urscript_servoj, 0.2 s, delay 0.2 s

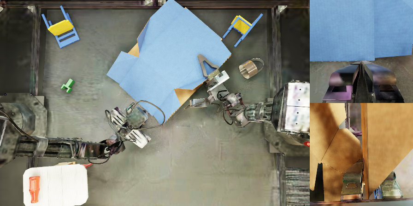R joints -9 28 59 47 -89 -91, 213 -144 87, 82 57 0, 0 0 100, 2. L joints -14 20 34 82 40 -130, 37 37 15, 54 -50 -68, -68 -73 0, 0. Camera -11 -10 848, 10 1 -99, 1 -100 -1
servoj([-0.1600, 0.4913, 1.0384, 0.8177, -1.5503, -1.5914]) # right
rq_move(243) # right
servoj([-0.2422, 0.3578, 0.6019, 1.4268, 0.6924, -2.2662]) # left
rq_move(255) # left

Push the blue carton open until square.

servoj([-0.1330, 0.4587, 1.0282, 0.8532, -1.5266, -1.6152]) # right
rq_move(255) # right
